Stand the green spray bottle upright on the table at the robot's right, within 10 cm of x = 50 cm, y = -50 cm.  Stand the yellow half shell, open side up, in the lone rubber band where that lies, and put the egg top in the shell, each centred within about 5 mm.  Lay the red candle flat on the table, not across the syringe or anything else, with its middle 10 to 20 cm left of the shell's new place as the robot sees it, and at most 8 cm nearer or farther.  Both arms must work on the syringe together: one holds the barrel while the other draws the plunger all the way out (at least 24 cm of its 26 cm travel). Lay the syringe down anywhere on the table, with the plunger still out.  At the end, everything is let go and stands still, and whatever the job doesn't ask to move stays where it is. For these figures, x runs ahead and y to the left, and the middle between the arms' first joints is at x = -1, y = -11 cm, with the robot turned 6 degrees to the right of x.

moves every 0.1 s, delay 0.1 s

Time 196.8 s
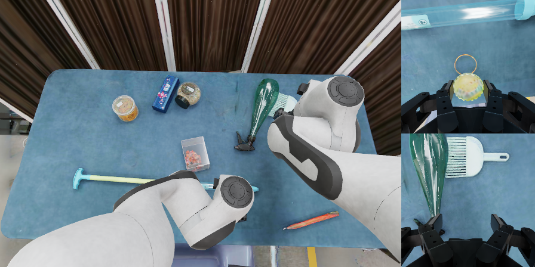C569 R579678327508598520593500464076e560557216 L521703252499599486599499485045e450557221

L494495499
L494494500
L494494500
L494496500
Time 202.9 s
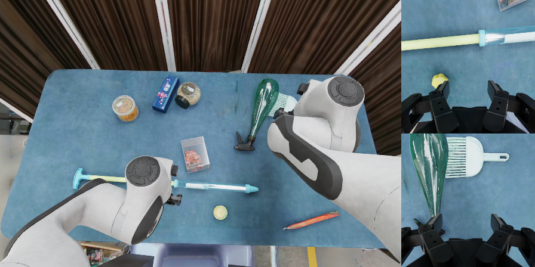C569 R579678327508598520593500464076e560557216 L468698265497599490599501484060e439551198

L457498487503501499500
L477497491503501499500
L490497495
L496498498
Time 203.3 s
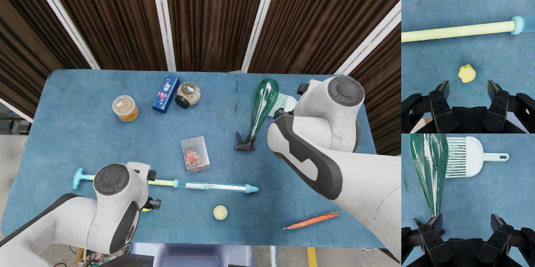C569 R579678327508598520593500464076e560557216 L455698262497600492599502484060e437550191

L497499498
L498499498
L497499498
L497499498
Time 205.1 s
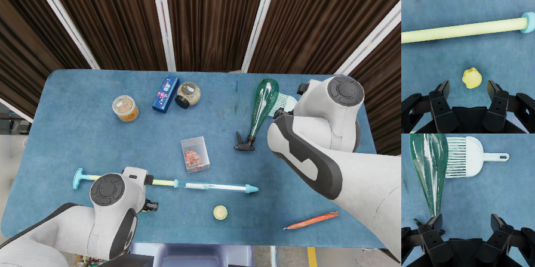C569 R579678327508598520593500464076e560557216 L453707261498600496599501483060e438551201

L508519501497499499500
L509512503497499499500
L508508504
L508507504
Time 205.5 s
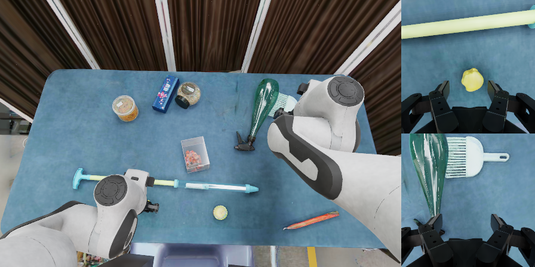C569 R579678327508598520593500464076e560557216 L453710261498600495599501483060e437551208

L507507503
L507508502498499500460
L505508500498499500460
L503506500498499499460
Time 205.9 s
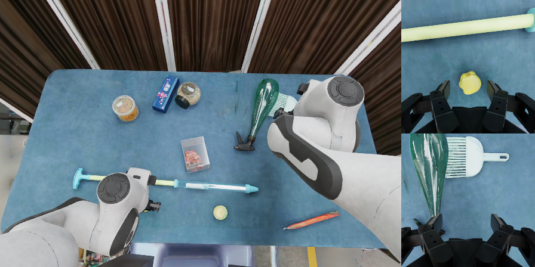C569 R579678327508598520593500464076e560557216 L454711262498600494599501483044e437552209

L501504500499499499460
L500500500500500500467
L500500500500500500467
L500500500500500500467
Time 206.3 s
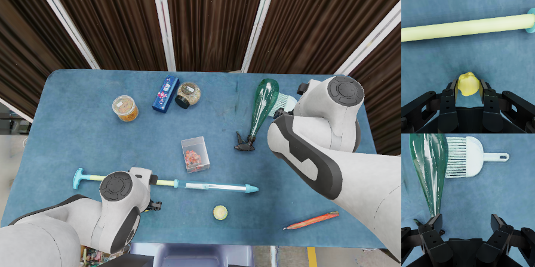C569 R579678327508598520593500464076e560557216 L455711262498600493599501484033e437552211

hold
L500484500
L500469500
L518460505
L534452509
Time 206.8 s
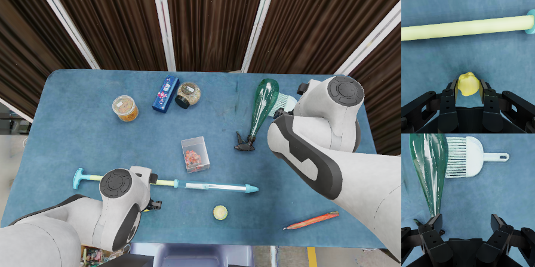C569 R579678327508598520593500464076e560557216 L456709262499599490599499486033e438552209

L558459507503502501490
L575470502503501501490
L584482493
L586490486
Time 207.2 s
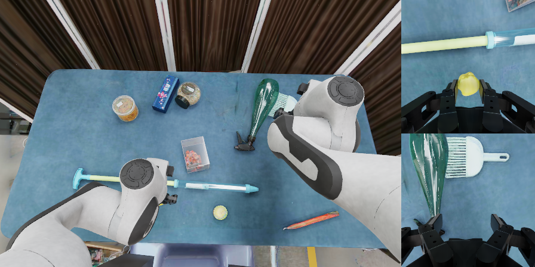C569 R579678327508598520593500464076e560557216 L471701266498600493599501484033e440551203

L584496483
L583500482
L581502482
L580503482
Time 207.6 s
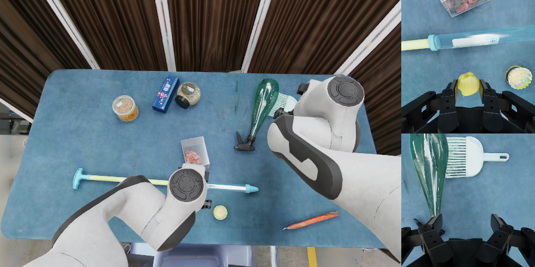C569 R579678327508598520593500464076e560557216 L500699262498600495599501484033e444553208

L567505484
L555506485
L533512489
L516517493
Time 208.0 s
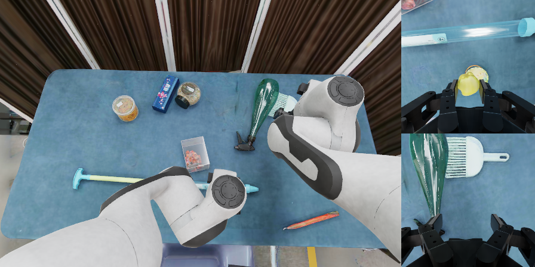C569 R579678327508598520593500464076e560557216 L520701258500600493599499485033e448556220

L504517496
L499515498
L499511498
L500508498
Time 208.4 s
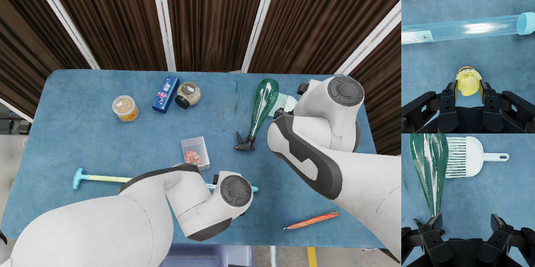C569 R579678327508598520593500464076e560557216 L520706258499600491599500485033e449560227

L501504497502502501490
L502500497502502501490
L502497498503502501490
L501496498503502501490
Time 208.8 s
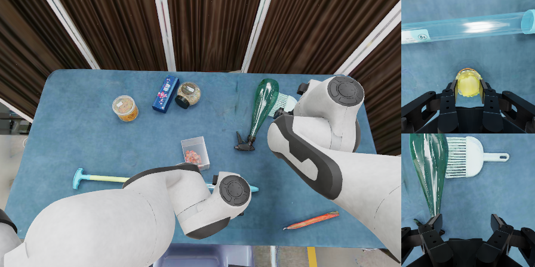C569 R579678327508598520593500464076e560557216 L520708257499600490599500485033e450561229

L501496498503501501490
L500496498
L500496499
L499495500
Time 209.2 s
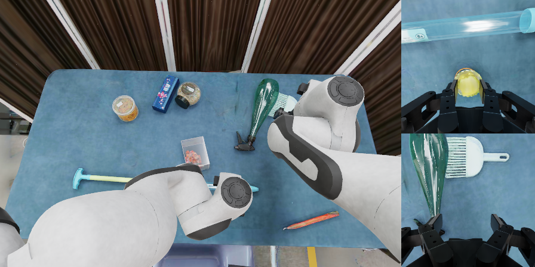C569 R579678327508598520593500464076e560557216 L521709257499600491599500484033e451561229

L497495501
L496495502
L496495502
L495496501
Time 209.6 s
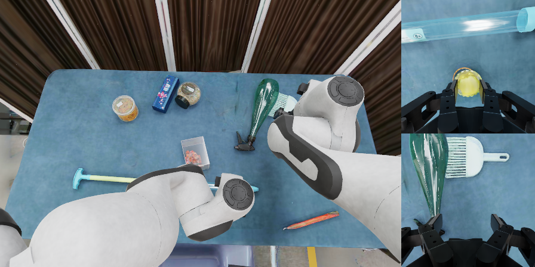C569 R579678327508598520593500464076e560557216 L522708257499600492599500484033e451561228

L496498499
L495499497
L496501497
L497501497
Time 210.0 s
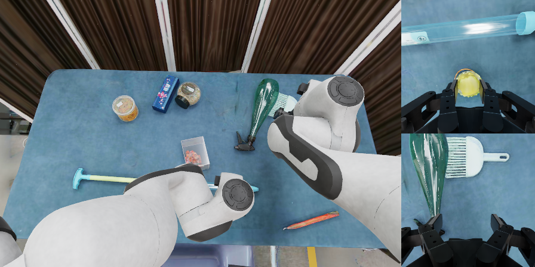C569 R579678327508598520593500464076e560557216 L521707257498600493599501484033e451560227

L499501498
hold
hold
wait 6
R491508511 L501499500499500500519
